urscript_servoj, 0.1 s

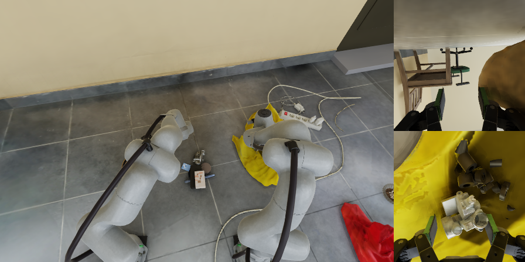R joints -15 27 5 -120 -23 149 -5, 586 -431 39, 4 -17 -98, 25 -95 18, 76. L joints -35 54 16 -88 39 80 36, 522 313 92, -34 92 -22, -94 -34 0, 55. Camera -128 4 1224, 57 -3 -82, -1 -100 3
servoj([-0.2578, 0.4755, 0.0836, -2.0877, -0.3970, 2.5947, -0.0921]) # right
rq_move(33) # right
servoj([-0.6135, 0.9400, 0.2754, -1.5331, 0.6764, 1.3933, 0.6278]) # left
rq_move(95) # left

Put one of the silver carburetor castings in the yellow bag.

rq_move(32) # right
servoj([-0.6235, 0.9378, 0.2837, -1.5386, 0.6795, 1.3919, 0.6285]) # left
rq_move(94) # left
